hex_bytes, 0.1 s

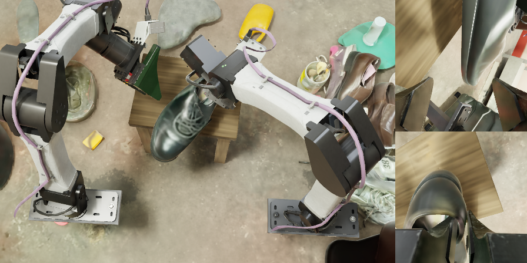R 58 918 384, 15 89 42, 84 11 -54, 13. L -111 895 384, 73 63 -27, 47 -74 -48, 82. Camera 1292, 0 95 30, 100 0 0

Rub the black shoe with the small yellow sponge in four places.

8277F08187C77E57E8FFF7C47AC7F382A8037FD0ED
